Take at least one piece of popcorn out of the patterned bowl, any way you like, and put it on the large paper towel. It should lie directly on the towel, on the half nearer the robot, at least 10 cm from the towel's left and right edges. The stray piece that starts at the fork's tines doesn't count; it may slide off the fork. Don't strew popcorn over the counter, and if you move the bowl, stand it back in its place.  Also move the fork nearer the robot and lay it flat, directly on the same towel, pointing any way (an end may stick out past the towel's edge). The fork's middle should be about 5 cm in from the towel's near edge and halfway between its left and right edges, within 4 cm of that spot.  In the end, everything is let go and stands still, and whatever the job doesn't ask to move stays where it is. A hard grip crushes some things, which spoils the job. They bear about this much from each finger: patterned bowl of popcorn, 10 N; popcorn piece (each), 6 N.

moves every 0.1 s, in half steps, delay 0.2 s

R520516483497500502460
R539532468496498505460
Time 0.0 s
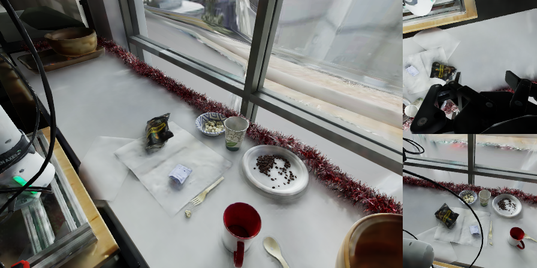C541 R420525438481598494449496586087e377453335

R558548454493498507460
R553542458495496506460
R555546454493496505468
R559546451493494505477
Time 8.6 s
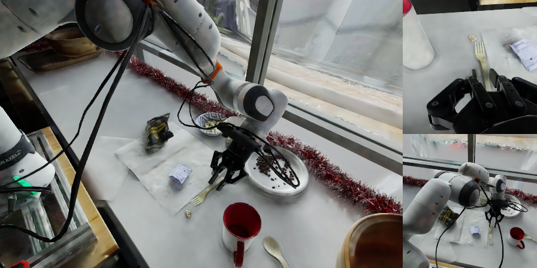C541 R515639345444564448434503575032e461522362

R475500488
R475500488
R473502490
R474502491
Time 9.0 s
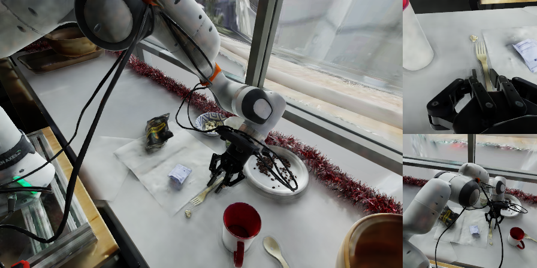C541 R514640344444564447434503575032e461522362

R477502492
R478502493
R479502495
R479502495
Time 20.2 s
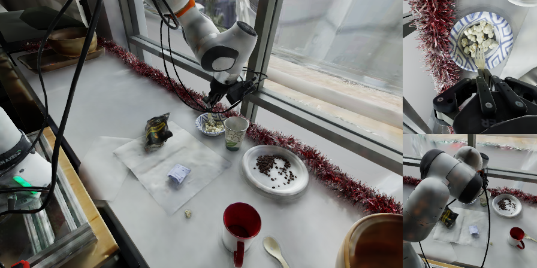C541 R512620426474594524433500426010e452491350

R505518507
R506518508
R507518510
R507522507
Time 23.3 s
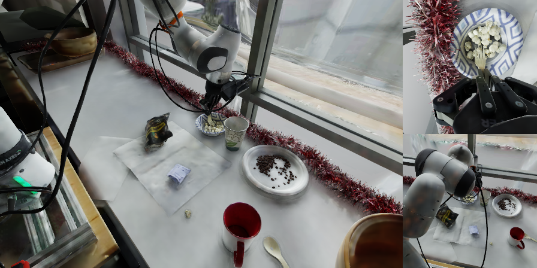C541 R512628430484598510434497425010e451494359

R500518483
R496514488
R494512492
R493512493
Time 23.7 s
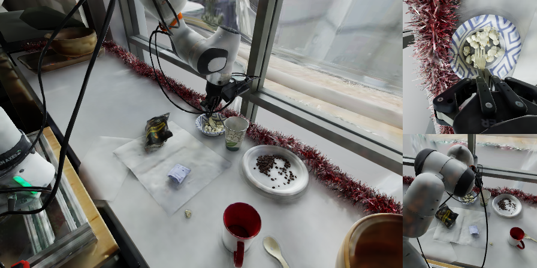C541 R513629428486599508434497425010e451494360

R493512493
R494512492
R494512492
R494510492
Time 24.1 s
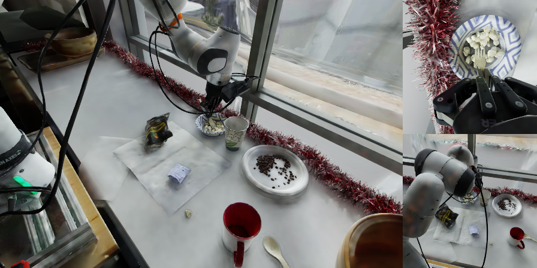C541 R513630428486599508434497425010e451494360

R495510493495502493490
R495508493490504490490
R493512490488506486490
R492512489487506485490
R492510486490506485490
R493510480491506487490
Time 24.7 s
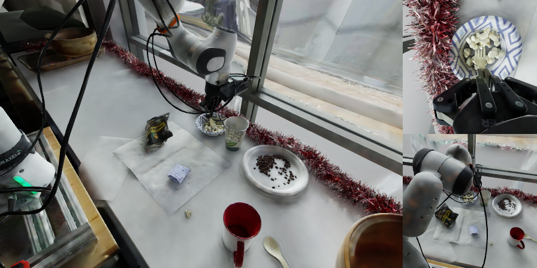C541 R513631429490599504432497427010e450494362

R496510476491506491490
R497510475493504493490
R498508477494502495490
R499506481495502496490
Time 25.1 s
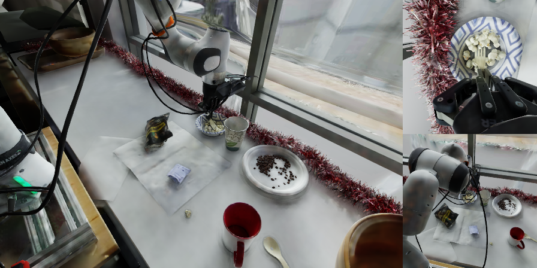C541 R513632428496600500430497428010e449493366

R498504484
R500504486
R498504487
R498504490
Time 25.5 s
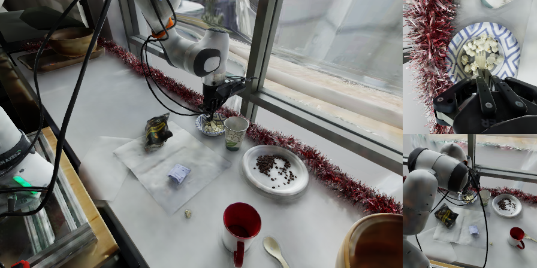C541 R514633426497600497430496429010e448493366

R496502491
R495502493
R494502495
R494502495
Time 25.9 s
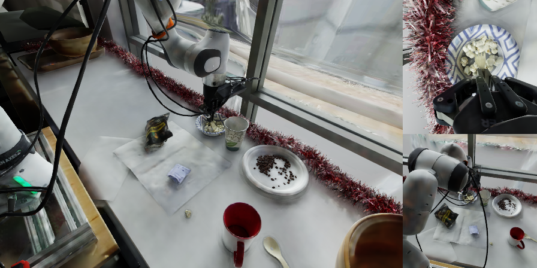C541 R515633425497600497429496429010e448493366

R494502495
R494502495
R493502497493496497490
R492502499488494496490
R492502499482494495490
R493500500480494499490
R494498499478496496490
R501496502475498493490
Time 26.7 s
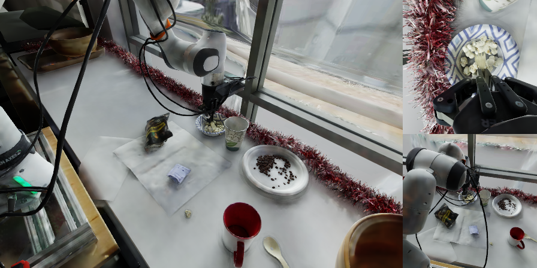C541 R514634425500600492431494428010e447494369

R508494501476498487490
R510494503478500486490
R510490500478500483490
R512486499477502482490
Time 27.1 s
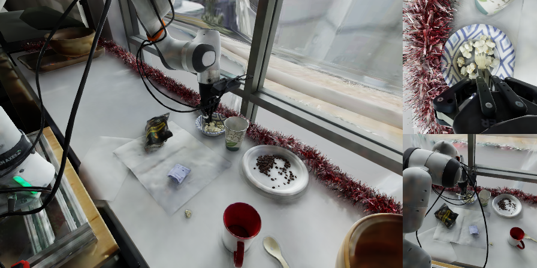C541 R513634424505598482432490427010e444494374

R510482500475502478490
R508476501471502476490
R503472505469502470490
R503470508469502466490
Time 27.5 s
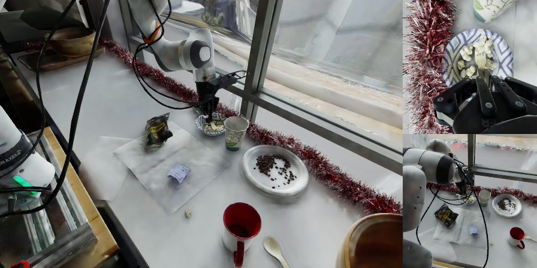C541 R514634424514595471432488428010e441494379

R501470509469502463490
R501470509471502462490
R505478507479504473490
R507486503488504484490
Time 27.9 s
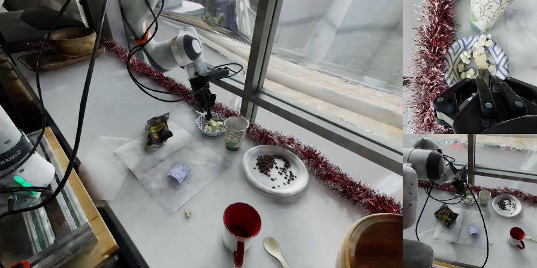C541 R513630424530586458430490429010e434494386

R510490500494504492490
R513492498497502495490
R512492499
R507494503
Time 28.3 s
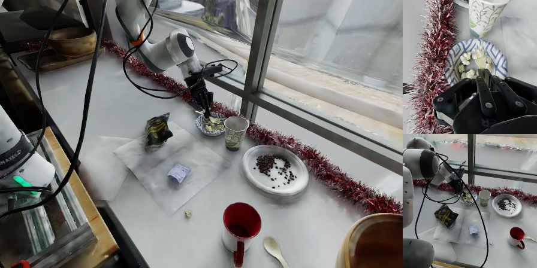C541 R513629425537580453429492430010e431495390

R502496503
hold
R498500504
R497502502
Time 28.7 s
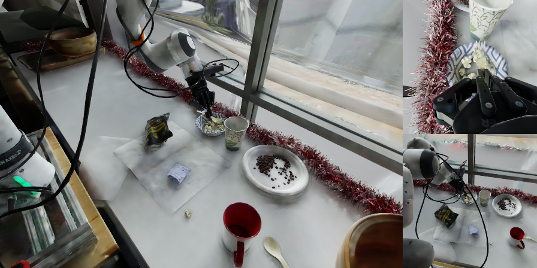C541 R514628424538579452428492431010e431495391

R497502502
hold
hold
hold
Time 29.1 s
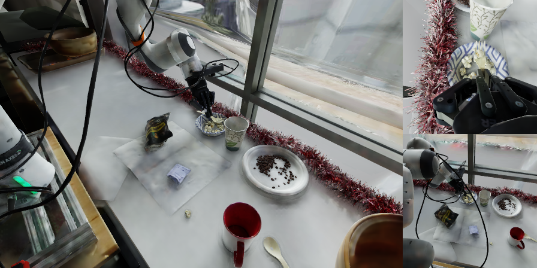C541 R514628425538579452428492431010e431495391

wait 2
R494496495
R486492490503502500490
R465484478506504498490
R445476463510506498490
R424468448512506499490
R410462441514506502490
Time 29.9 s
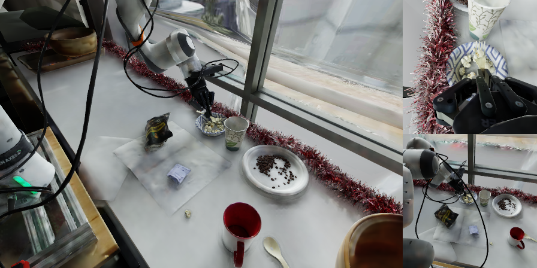C541 R513628424538579451427493432010e430494390

R416464447512504504490
R413464442512504506490
R409468440513504508490
R414472443513504508490
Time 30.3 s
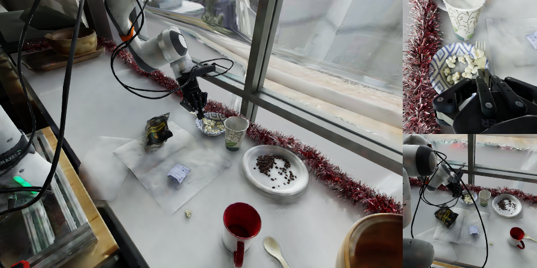C541 R504625417536580452424495435010e427486386

R411474440515504511490
R409474437518506512490
R415476442518506512490
R411478440522508514490
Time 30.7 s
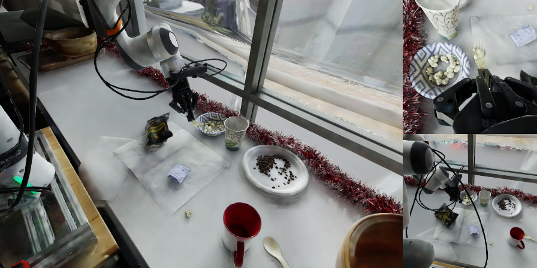C541 R494623410533583454423495436010e423478381

R407480438523508515490
R415482445523508515490
R409488444527510518490
R405492445531510520490
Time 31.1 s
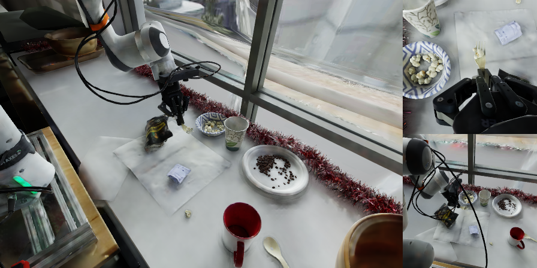C541 R484621402528587459422495437010e420472374

R419494454528508519490
R417498451531508523490
R415500452534506525490
R432498462528504519490
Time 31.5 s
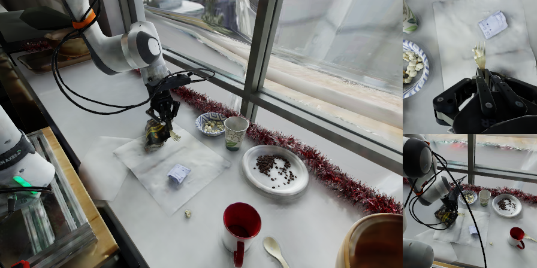C541 R474622395519592467420495440010e418467367

R435500463529502524490
R439500469528502526490
R451498479525500522490
R461502479526498526490
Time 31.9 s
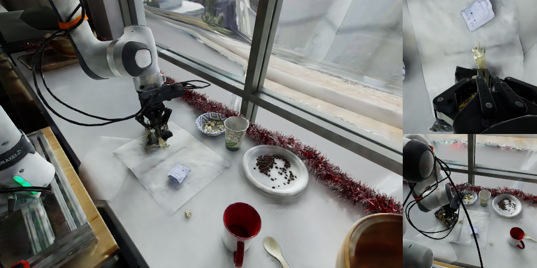C541 R465625389507597477419492442010e417464361

R467504481527494528490
R474502484524494524490
R487506482526492526490
R493510483524490527490
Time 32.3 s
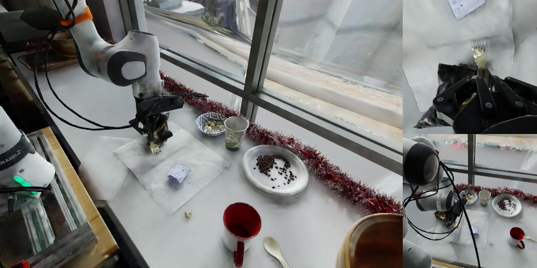C541 R458627386492599487421486440010e419464357

R495510486520490525490
R502506489522488528490
R505500494525486532490
R509490496528482536490
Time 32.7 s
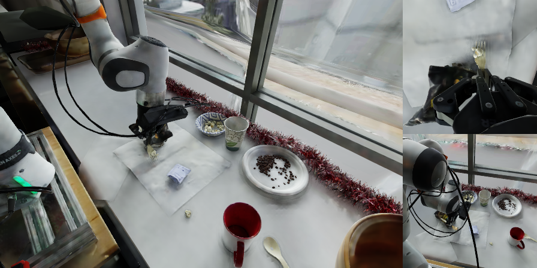C541 R456628384479598496426482435010e423464352

R515484497532482539490
R514488500525488529490
R513494505519494516490
R507500510512498506490
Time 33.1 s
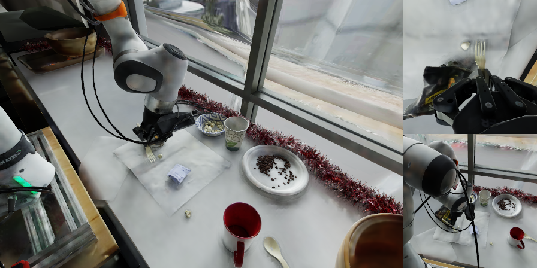C541 R456627381462593503436476427010e428466348

R499500513510500503490
R498498511508500501490
R500496507508500501490
R502496503
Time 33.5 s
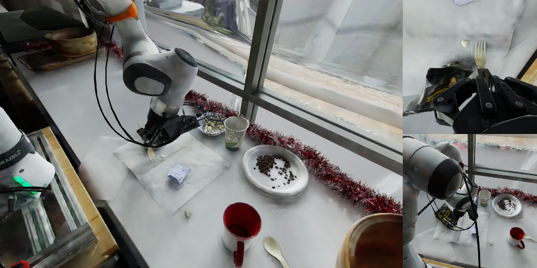C541 R457627382458590506439476424010e430468346

R504498499
R503498498
hold
hold
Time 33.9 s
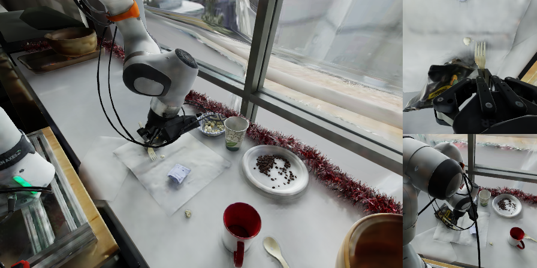C541 R457626383457590508439478424010e430468345

hold
hold
R495492496486502490490
R491488494473504482490
R488488484462504473490
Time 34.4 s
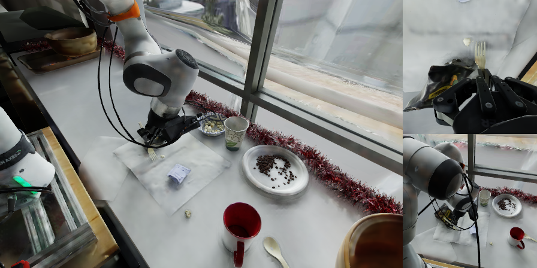C541 R457626382457590509439478424010e430467346

R488492472454504466490
R488500459454506462490
R491508450457508459490
R494514446458508458490
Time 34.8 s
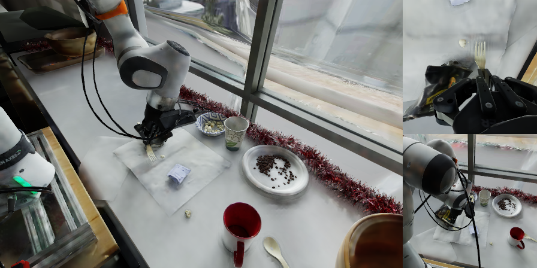C541 R456626381464593494436471429010e427466349

R495518445460508457490
R500520451466510455490
R504522458469510453490
R511526463475510451490
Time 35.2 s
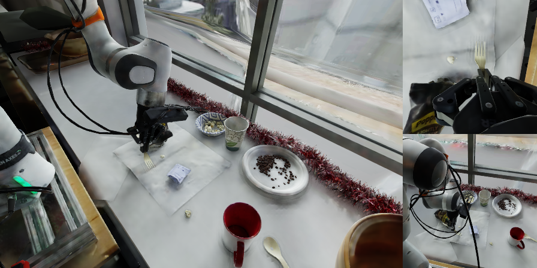C541 R455628373481594473428468439010e423465354

R514532468480508451490
R515536472484508453490
R510536476486508456490
R507532483490506465490
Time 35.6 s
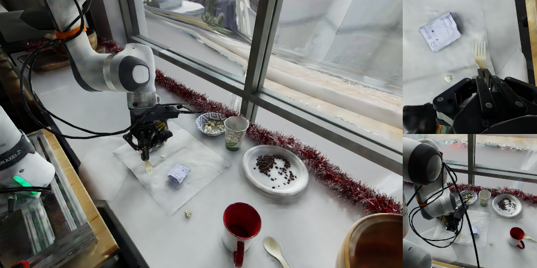C541 R458631366501591458419476446010e422466360

R508528490492504471490
R510526493494504477490
R513522494495502479490
R513520494495500482490
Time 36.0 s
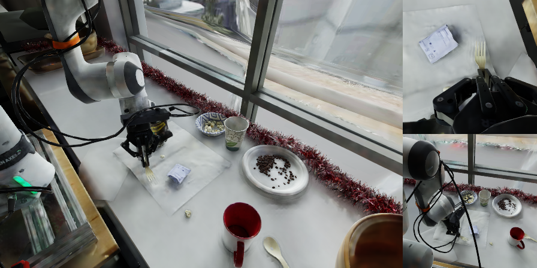C541 R458635363514586452414486450010e423469366

R511520495497500485490
R508522497498500490490
R507522500499498491490
R507516500500498493490
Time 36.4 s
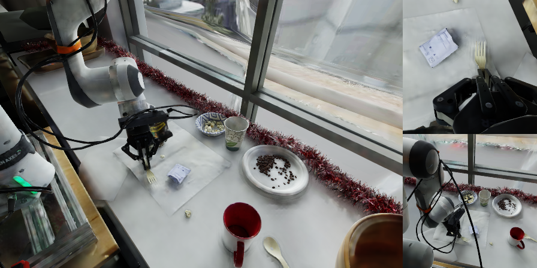C541 R459637362518584449413490452010e424472370

R506512501500498493490
R504508502501498494490
R504506502501496494490
R503504500501496494490
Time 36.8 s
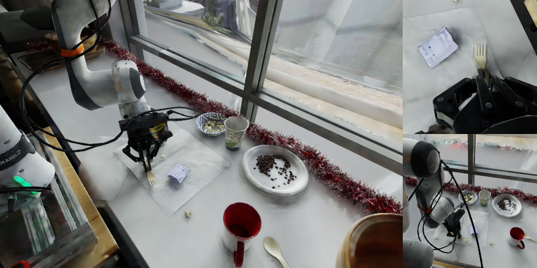C541 R459639361519583448412491453010e425473371

R503504500501496494490
R498504501
R497504502
R497504502
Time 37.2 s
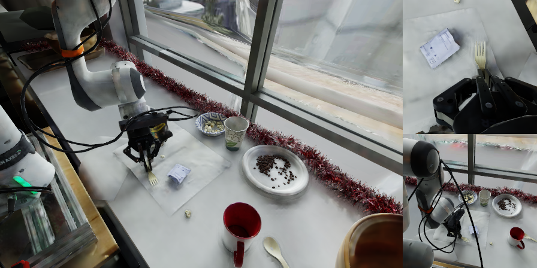C541 R460639361521583448413493452010e425474372

hold
hold
hold
hold
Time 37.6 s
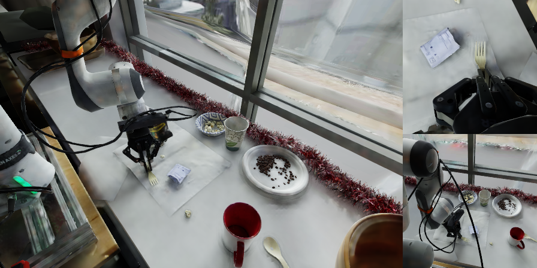C541 R460639361523583448413493451010e425474373

hold
hold
hold
hold
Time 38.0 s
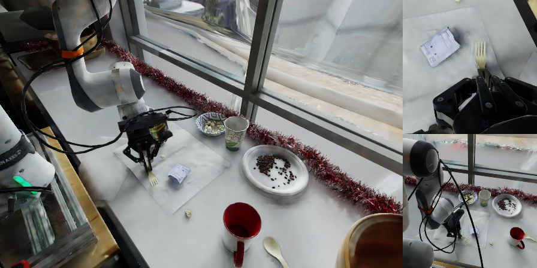C541 R460640362522583449413494451010e425474373

R499500498501500502514
R499500498501500502514
R499498498500500500513
R499498498500500500505
hold
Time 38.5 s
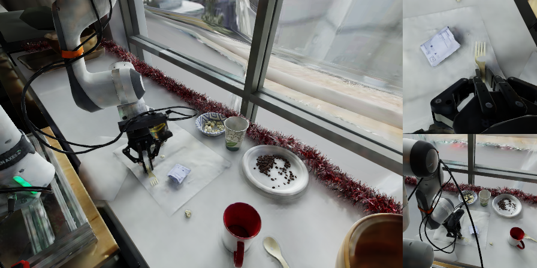C541 R460640362522583449413494451022e425474373

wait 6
R497480507
R496460512
R496434530500500500511
R496412542498500501511
R497392558497500502509
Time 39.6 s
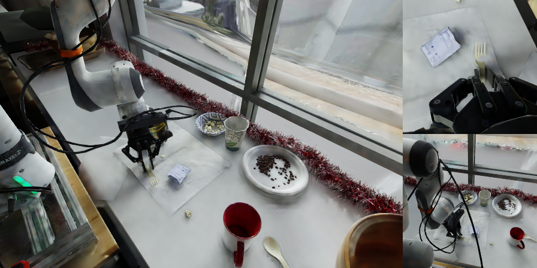C541 R460638362523584450413494451025e424473372

R496380567
R493376571
R492374572
R489408550
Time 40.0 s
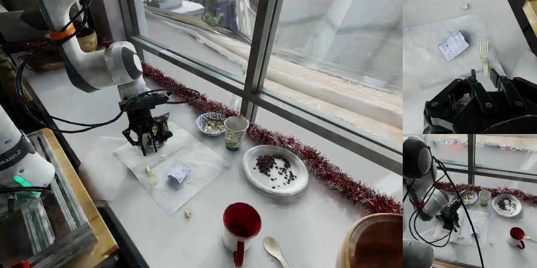C541 R462625372523584450413495451035e416465365

R488442528
R485474510
R484492502496502505500
R483498500496502505500
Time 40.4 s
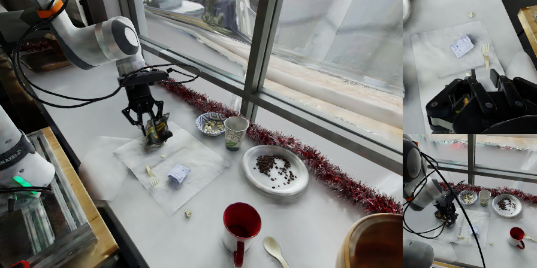C541 R463613379524584451413496451035e407459359

R483498500496502505500
R485496503
R491496504
R495496503
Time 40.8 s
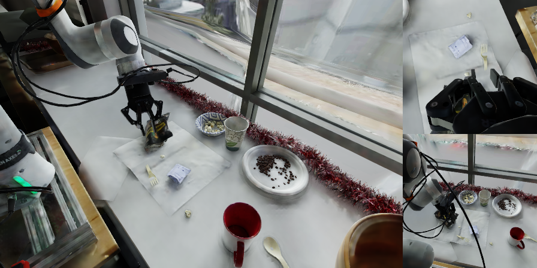C541 R461612379523584450413494451035e407459359

R501496502
R504496502
R504498502
R504498502
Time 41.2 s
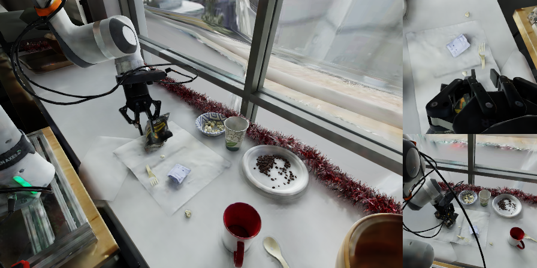C541 R460612379522583449413493451035e406459359

hold
hold
hold
hold
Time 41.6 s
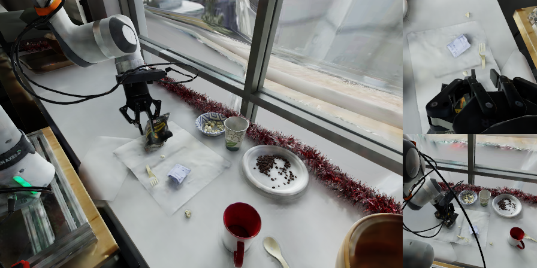C541 R460612379522583449413494451035e406459359

hold
hold
hold
hold
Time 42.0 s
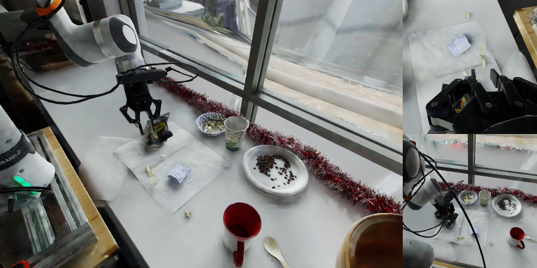C541 R460612379522583449413494451035e406459359

hold
hold
hold
hold
